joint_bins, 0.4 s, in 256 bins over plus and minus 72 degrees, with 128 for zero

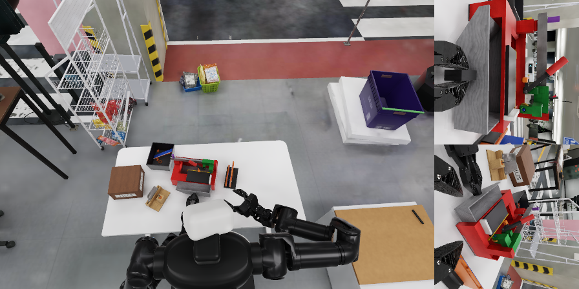R joints -21 -87 64 -141 -55 -2 -16, 355 -111 190, 64 64 -42, 70 -71 0, 69. L joints 18 20 -31 -97 9 -14 23, 416 91 41, 97 -18 -16, -18 -98 1, 16. Camera -113 -26 1424, 55 -2 -84, -4 -100 0

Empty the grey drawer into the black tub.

128 128 128 128 128 128 128 193 121 126 128 131 129 133 126 0
